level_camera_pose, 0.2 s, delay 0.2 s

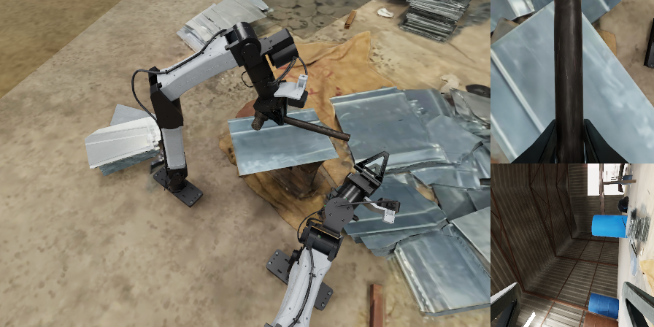R 324 535 369, 69 -35 64, 23 93 27, 85. L 104 555 538, 44 88 -18, -39 1 -92, 21. Camera 886, 0 82 57, 100 0 0
R581634342569465564523593527085 L526639385544588482461501408021

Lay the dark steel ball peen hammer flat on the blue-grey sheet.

R581636343569468565521595524085 L527636384549585481460502408000
